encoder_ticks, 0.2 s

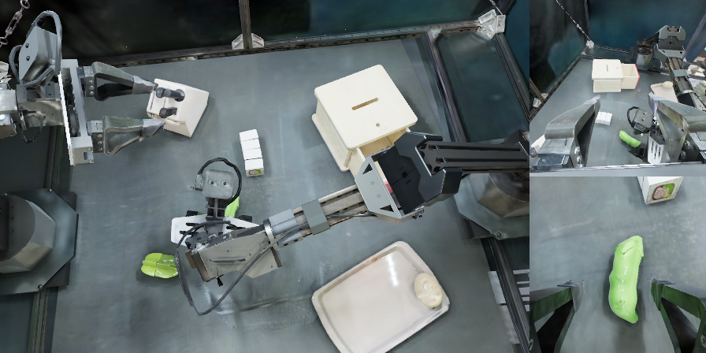R joints 12 56 -45 -34 91 119, -5 83 37, 59 -6 -81, -19 -98 -7, 61. L joints 8 -45 45 10 18 -18, 59 142 339, 18 -94 -30, -97 -22 11, 63. Camera -289 15 832, 42 -3 -91, -11 -99 -2
2188,2681,1533,1661,3088,3399,61,2141,1535,2555,2165,2254,1848,63

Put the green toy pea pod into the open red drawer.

2188,2692,1561,1659,3065,3415,47,2141,1535,2555,2165,2254,1848,63
